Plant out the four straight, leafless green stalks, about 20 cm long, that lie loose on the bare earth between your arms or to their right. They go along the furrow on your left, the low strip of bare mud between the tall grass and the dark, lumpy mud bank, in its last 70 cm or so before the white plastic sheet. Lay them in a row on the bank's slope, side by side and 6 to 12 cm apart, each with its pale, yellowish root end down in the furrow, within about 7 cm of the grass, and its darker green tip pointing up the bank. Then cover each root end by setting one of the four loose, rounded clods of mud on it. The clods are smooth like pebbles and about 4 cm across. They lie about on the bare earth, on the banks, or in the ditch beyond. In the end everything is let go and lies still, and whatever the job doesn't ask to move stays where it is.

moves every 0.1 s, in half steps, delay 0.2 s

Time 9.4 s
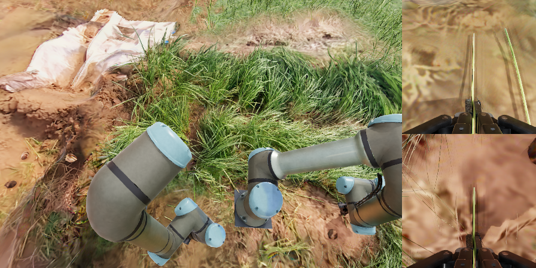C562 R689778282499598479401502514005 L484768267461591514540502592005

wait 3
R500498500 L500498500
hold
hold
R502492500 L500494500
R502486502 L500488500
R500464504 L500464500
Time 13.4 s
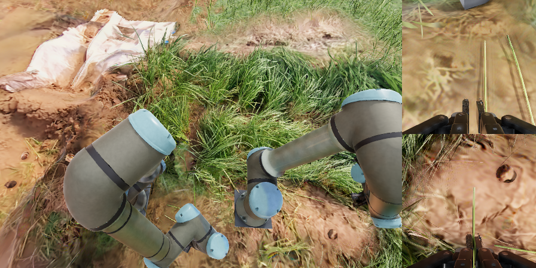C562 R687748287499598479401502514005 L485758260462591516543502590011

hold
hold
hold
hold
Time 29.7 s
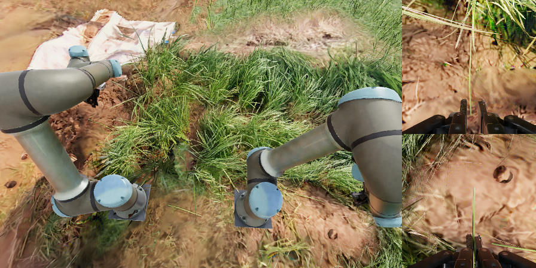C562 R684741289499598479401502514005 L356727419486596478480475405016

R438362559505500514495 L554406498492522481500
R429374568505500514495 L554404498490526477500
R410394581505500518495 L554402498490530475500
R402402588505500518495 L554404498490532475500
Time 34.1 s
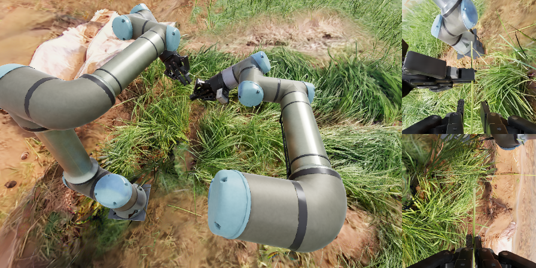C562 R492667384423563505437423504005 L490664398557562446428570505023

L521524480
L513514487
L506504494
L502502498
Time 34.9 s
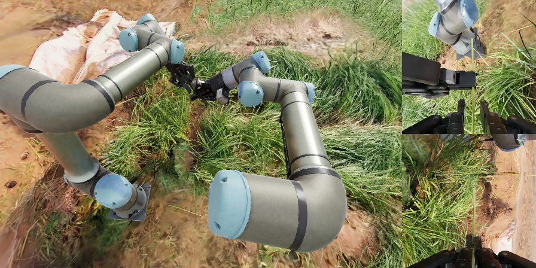C562 R492667384423563505437423504005 L494668394557562445428569504007

L500500502500500500493
L500500502500500500494
R502500500500500502519 L500500502500500500494
R502500500500500502520
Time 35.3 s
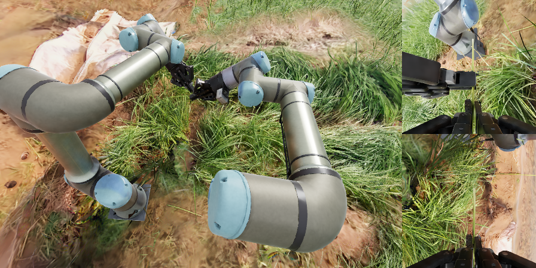C562 R492667384423563505437423503004 L494668394557562445428570504005

R504496500500500500520
R506494500500500500510
R524480498 L498500502
R540468499 L496498502
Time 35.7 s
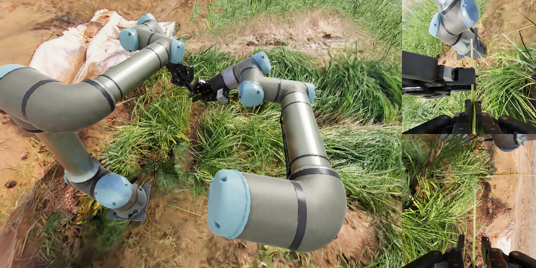C562 R492667384423563505437422503024 L494668394557562446428570504005

R572454496 L481486514
R592452493 L468476525
R621466487498504498500 L433474541498498504495
R635484484494506494500 L408478551497496508494
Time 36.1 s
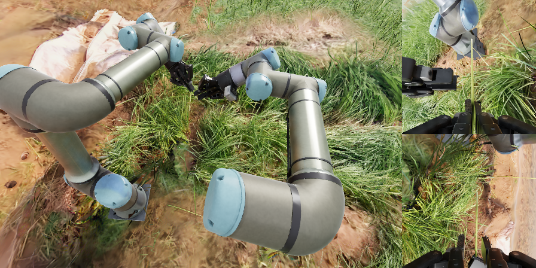C562 R503661383422563505437422504024 L491666396557562445428570504005

R653506478485512491500 L372490558493488519495
R659514476479518488500 L358500559492482527495
R664522473473526484500 L346512558489474539495
R664524473471528482500 L344514558487470543495
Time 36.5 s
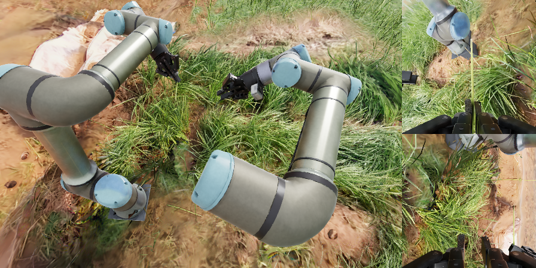C562 R529660379426567505434426514024 L471664406554565447422562498005

R664524471468530480500 L344520552485466545495
R666524471471532482500 L343522548487464545495
R662526461470534480500 L344534536489462545495
R657530454473534482500 L342542526489462545495
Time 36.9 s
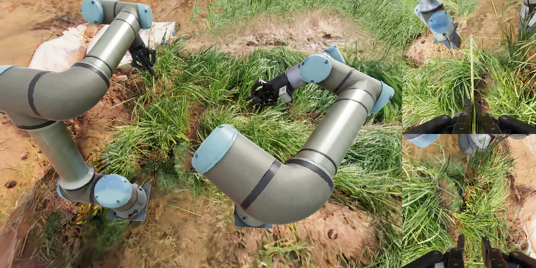C562 R558664374435576504431439539024 L443667416545575451411538477005

R650534436472534480500 L341554516491460545495
R645538429477534482500 L342558512491460543495
R640540417476536480500 L344560510495458542495
R638542415479536482500 L344562508495458540495
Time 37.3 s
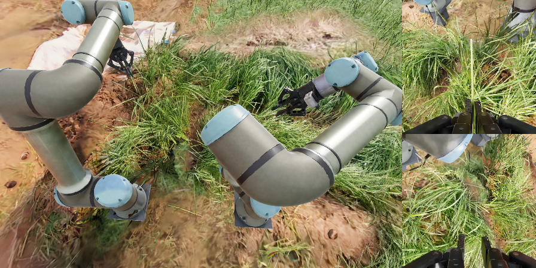C562 R586670364446584503436456562024 L415675420534583457412511453005

R638542411478538480500 L348568508497456542495
R638544411479538482500 L354572507499456540495
R636544411481540481500 L378594509501456540495
R634546411483540481500 L399612512501456538495
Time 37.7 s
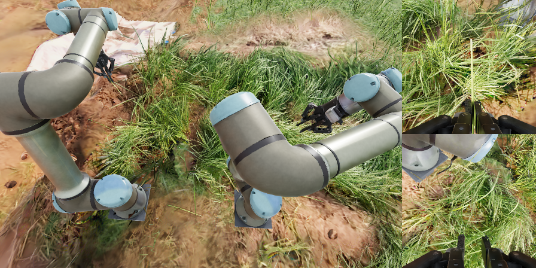C562 R610678348457590503448473581024 L387687422522590463428490431005

R617554405484540479488 L425638514503454538495
R600564398484540481488 L437648515505454536495
R570582388486540481488 L449656514507456534495
R551592382486542481500 L449654514506458530495
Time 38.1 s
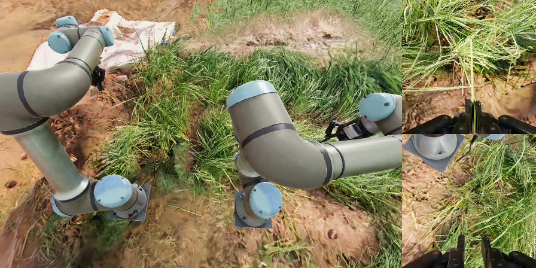C562 R632687332470595502467488594013 L372709424510595470454477414005

R533602377488542481500 L459630511506468522495
R530602373490542481500 L465608509503478516495
R525610378492542481500 L480564506501490508495
R521614382492542479500 L488538501500496504495
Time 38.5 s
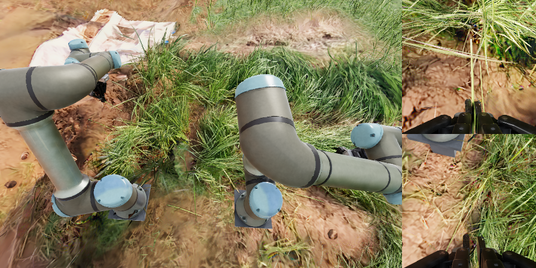C562 R640702313480598501489497599012 L365731427502597474476476406005

R510626401494542480500 L498510498
R501632412497540482500 L498504498
R493630434497532486500 L500502498
R490622445499524488500
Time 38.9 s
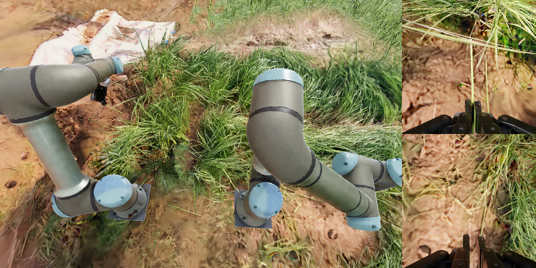C562 R643727291495600500518501598012 L363738427501597475479476405005

R491588467500512494500
R492560477502506498500
R497524490
R496512494
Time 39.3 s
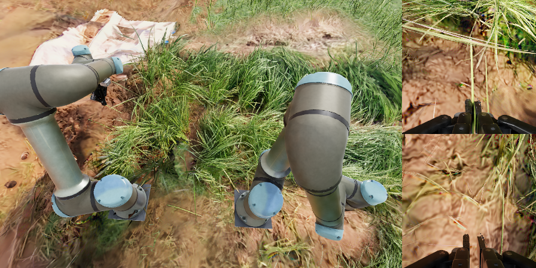C562 R642744284500600500528500596012 L363738427501597475479475405005

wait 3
R502504504 L502506500
R503510508498500500500 L502510500
R512530525496498502500 L504534500
R519546537494498504500 L506554498
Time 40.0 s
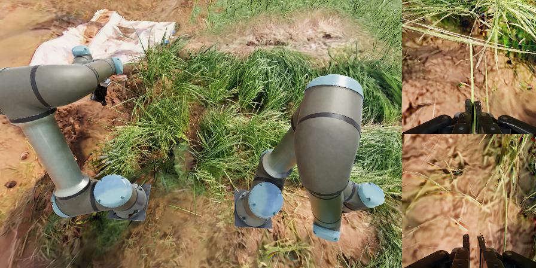C562 R642746283500600500529500596012 L363739427500597475479475405005

R526568556492496507500 L512580497500502502495
R531578564491498509500 L514590495
R534588572491496509500 L512586497500504502495
R535588569491498509500 L508574497
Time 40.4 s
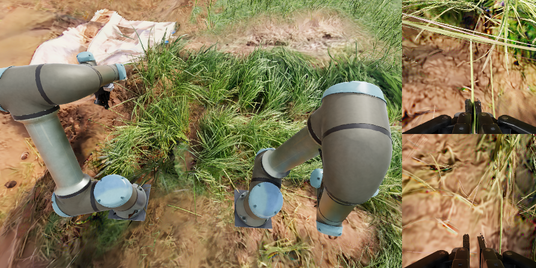C562 R645756292497600496527505596012 L364751427499597475479475405005

R529576560492498507500 L504550500
R526564552492498507500 L502538500
R514538531 L500522500
R510522519 L500518500
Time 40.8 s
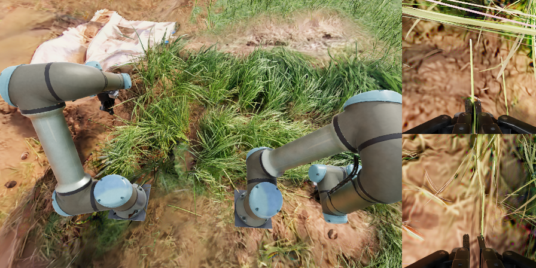C562 R650769302492599491526511596012 L365761426499597475478475406005

R502506504 L500512500
R502504504 L500510500
L500506500
L500504500
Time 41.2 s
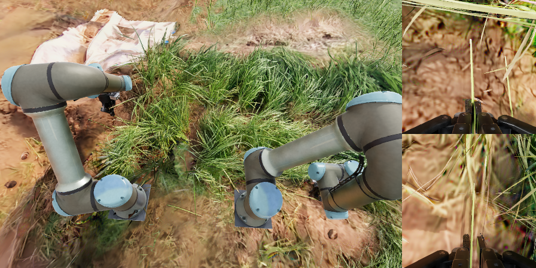C562 R652773305491599490525512596012 L365764426499597475478475406005

L500502500500500502514
L500502500500500502511
L500502500500500500511
hold
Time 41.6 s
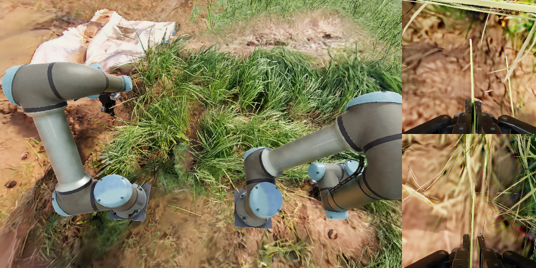C562 R652773305491599490525512596012 L365765426498597475478475406015

hold
hold
hold
R500502500 L500496500
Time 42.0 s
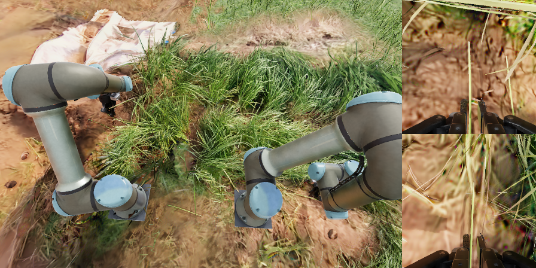C562 R652773306491599490525512596012 L365765426499597475478475406016

R498504500 L500494502
R490516499498502496500 L500476506
R484524499495502492500 L499462512
R476534500495502492500 L498432520
R478534500496502494500 L496418526
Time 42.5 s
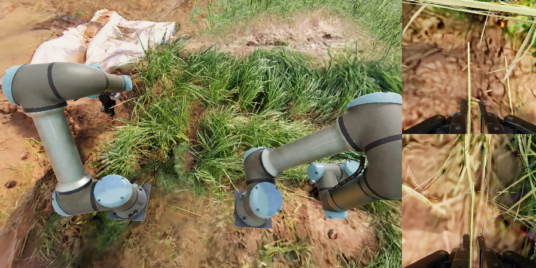C562 R651775305493599489526512596012 L365763427499597475478475406016

R482530499 L495396535
R488524499498502498500 L493390537
R494516498 L493398535
R496512498 L492414529
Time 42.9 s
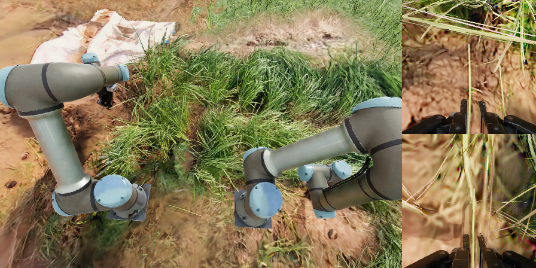C562 R648781305496599487527514595012 L364746432499597475478475406016

R498508498 L493446519
R498506498 L495464510
R500504498 L498486504
R500504498 L498492502
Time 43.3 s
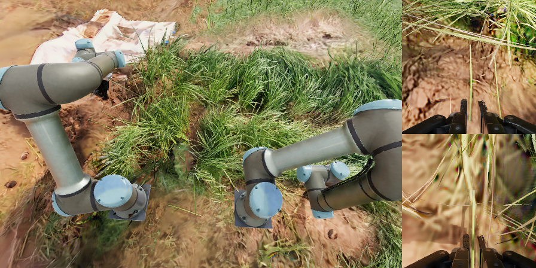C562 R648783305496599487528514595012 L363735436499597475478475406016

R500504498500500500488
R500502498500500500488
R500500498500500500488
hold
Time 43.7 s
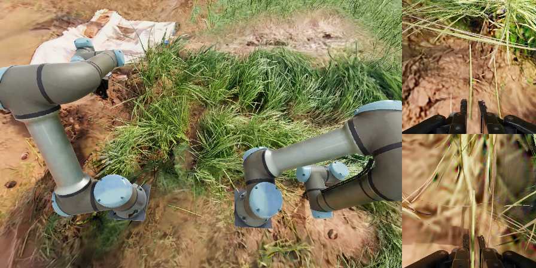C562 R648783305496599487527514595004 L363734436499597475478475406016

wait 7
R500498500
hold
hold
R500494500
R500488502
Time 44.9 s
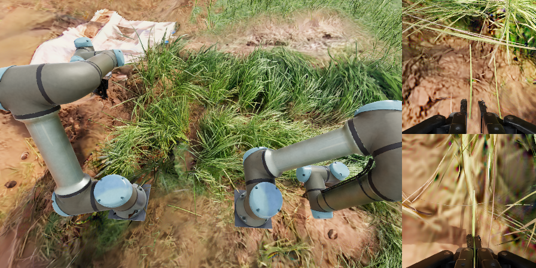C562 R648783305496599487528514595003 L363734436499597475478475406016

R500464502
R502446504
R503410508
R503390510
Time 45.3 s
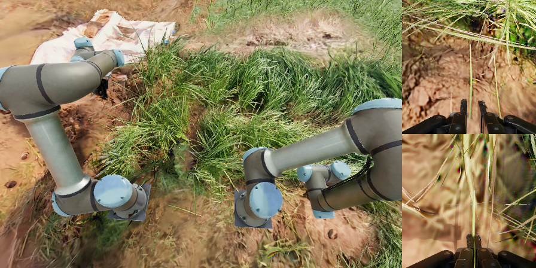C562 R648778305496599487528514595003 L363734436499597475478475406016

R503372510
R503374510
R505402508
R505428508
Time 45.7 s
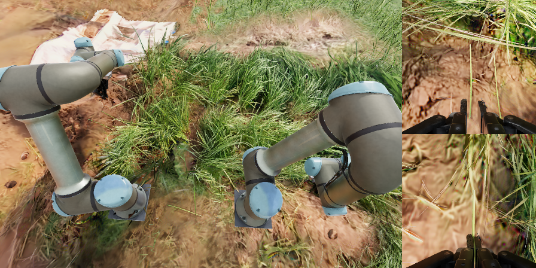C562 R648760306496599487528514595003 L363734436499597475478475406016

R502468504
R502484504
hold
hold
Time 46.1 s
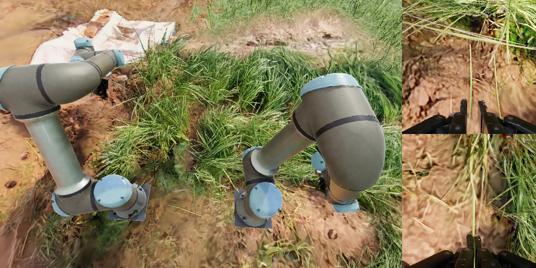C562 R648748307496599487528514595003 L363734436499597475478475406016

R500492502 L502494500
R500484504 L506488498
R502446506502498500497 L514464495500502500500
R503416510502494502497 L523446492500504498500
R501374518503486508497 L535420487497512492500
R498358524503478514497 L541404487495518486500
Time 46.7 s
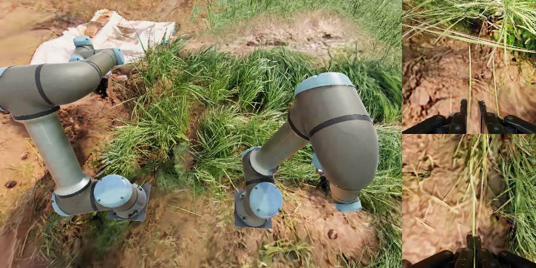C562 R648740308496599487526513596003 L365728436498597475477475406016

R487344541507470517497 L545390486494528478500
R476350552510464521497 L545390484494532476500
R461358571512462523497 L547392484494534472500
R454364580512460523497 L549392484494534474500
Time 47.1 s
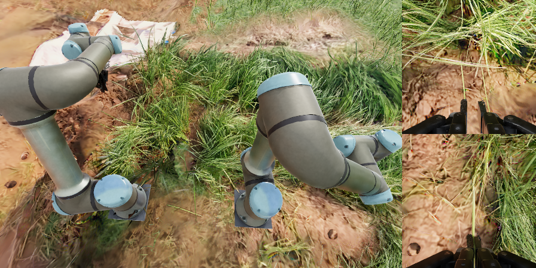C562 R646718313489599489512512598003 L371713433504596472463476410016

R441374587514462521497 L557400486496534472500
R433382587514460521497 L565408483496534472500
R411406589516462523497 L583428480496532470500
R397422588518462523497 L595440479498532472500
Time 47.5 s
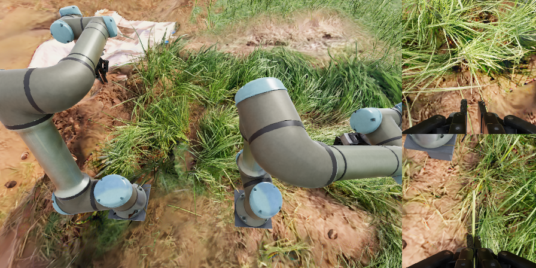C562 R636692329476597493484503599003 L382692430515593467439482423016

R376442588520462523497 L609452478500532472500
R370448588520462521497 L611454477500532470500
R362456589520462521497 L613458477500532470500
R364456589522464520497 L611456477502532470500
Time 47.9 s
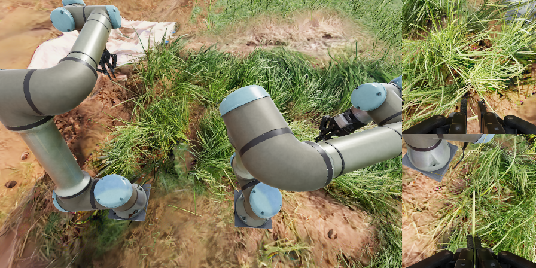C562 R615680345463593496461488591003 L399682426524589462423494437016

R362456587524464520497 L613456477504532470500
R362456587524466520497 L612456475502530468500
R360460581525466518497 L612458475504530468500
R358464577525466518497 L612458475504530468500
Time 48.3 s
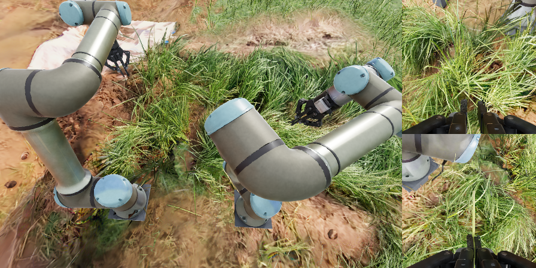C562 R591672361452588499445470578003 L419674422533584458412511453016

R350476560528466520497 L612464473506528467507
R343484548528468520497 L612470469504528468507
R338494535530468520497 L614478465507528467507
R336498529529470518497 L613482461507528467500
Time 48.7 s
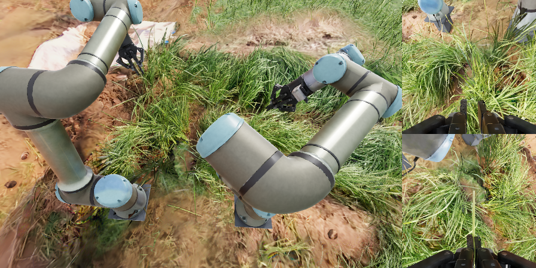C562 R564667373442581502435452559003 L439667418542578454410530470023

R335500525531470518497 L613488459507526467500
R333500525531470518497 L613488457507524465500
R333500525533470517497 L615490457509524465500
R333502525533472517497 L615488457509524465500
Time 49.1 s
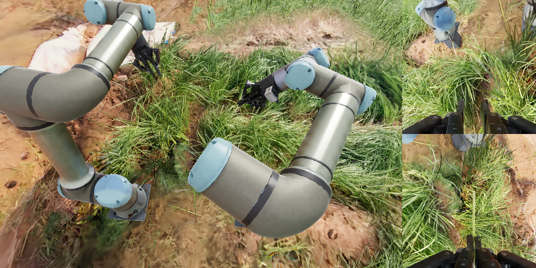C562 R538667377433574505432437538003 L457664412548572450413547485023

R339502522531478516497 L611488459510522469500
R343502522527480514497 L605490462508518473500
R373502518517488509497 L586492467507512483500
R399502514510492505497 L568494475503506490500
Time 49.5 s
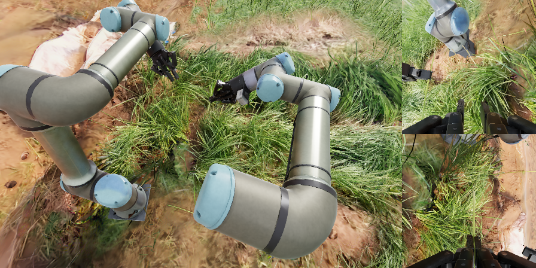C562 R505667382424565508436424510003 L479662404555564447425566502023

R446500508 L537498485
R472502502 L519500492
R494502500 L506502498
R496500500 L504500498
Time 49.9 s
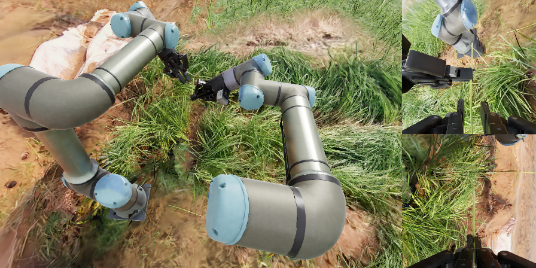C562 R493667384423563509437422505003 L488661401557563447428569505023

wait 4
L504504496
L506508494
L515518485
L521526480
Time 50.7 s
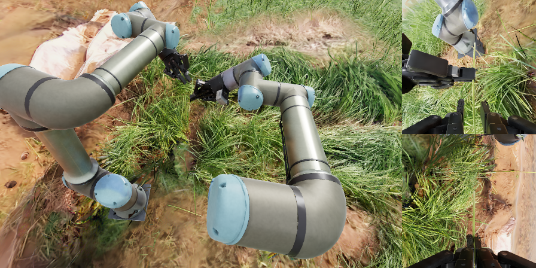C562 R492667384423563508437422505003 L488661400557562446428569504023

L526532474
L526532474
L521524480
L515516487
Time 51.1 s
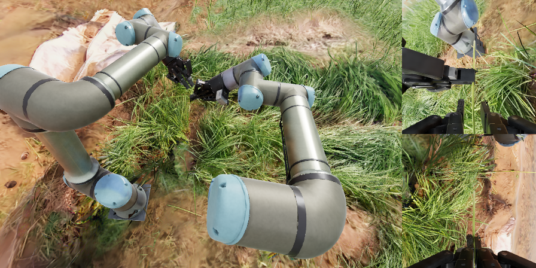C562 R492667384423563508437422505003 L492666396557562446428569504023

L506506496
L504504498
L500500500500500500476
L500502500500500500476
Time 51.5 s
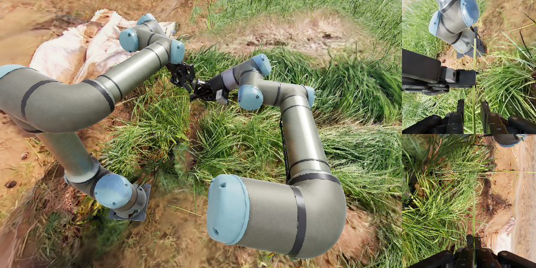C562 R492667384423563508437422505003 L494668394557562446428569504023

L500502500500500500478
L500500500500500500492
L500500500500500500495
hold
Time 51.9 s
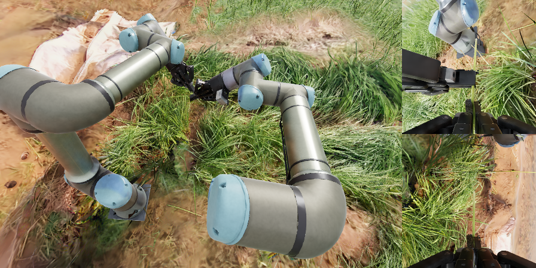C562 R492667384423563508437422505003 L494668394557562446428569504004

R500500500500500500522
R500500500500500500522
R504498500500500500522
R508496499500500500512
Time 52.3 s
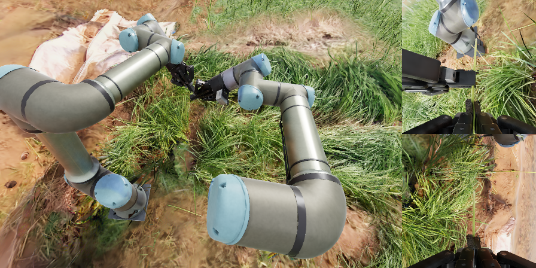C562 R492667384423563508437422505012 L494668394557562446428569504004

R524480498 L498498502
R540468497 L496496502
R555458482502498498500 L481486514
R560460467 L468478525
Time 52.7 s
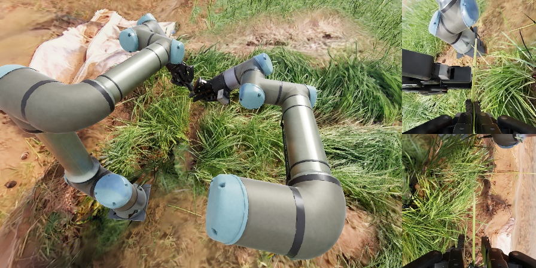C562 R495664384423563508437422505024 L494668395557562446428569504004

R541484433509492487500 L431474543498498504496
R521510406515486481500 L406478551497496508496
R494544372523472466500 L372490560493488519496
R483556359525464458500 L358502559492482527496
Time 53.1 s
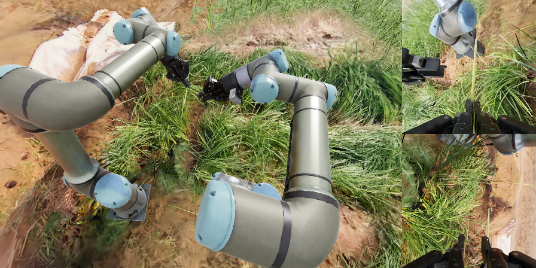C562 R503661374426567508432426499024 L484664401556563446427568503004

R476566349528456450500 L346512560489474539496
R476566349526454450500 L342514558487470545496
R476568349522450450488 L342520556486466547496
R474568350518448450488 L342524554488464547496
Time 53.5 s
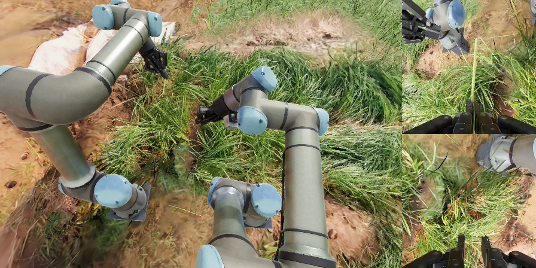C562 R499671348446584504419450470024 L458665411549571450415551488004

R479580361514446451488 L343536550490462547496
R482590373512444453500 L345544546492460547496
R490616398506442453500 L345556542493460545496
R495632414502442454500 L347560540493460543496
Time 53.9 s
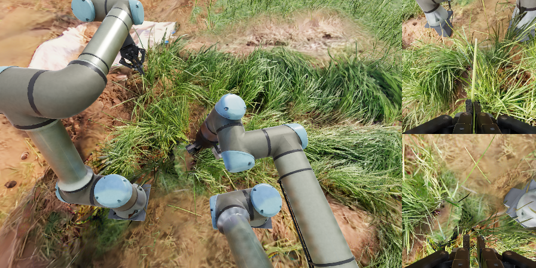C562 R496683325470596500422476443012 L433669419540580454409527468004

R501650432496442452500 L346562538495458542496
R501654436494442454500 L346562538497456542496
R502646444491448461500 L355568539499456542496
R502636446489456467500 L363578539499456542496
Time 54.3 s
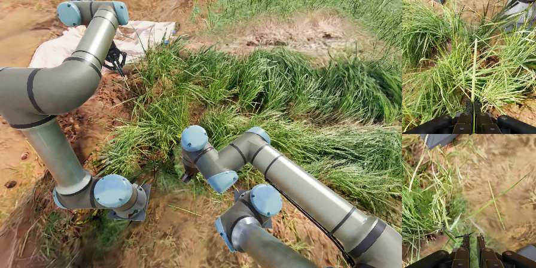C562 R495707310500600496444497417012 L406679426528587460417501444004

R501600462490472477500 L391600541501454540496
R502574472493482485500 L413620539503454540496
R501534488498494494500 L443642539505454538496
R503518492 L455652540507454538496
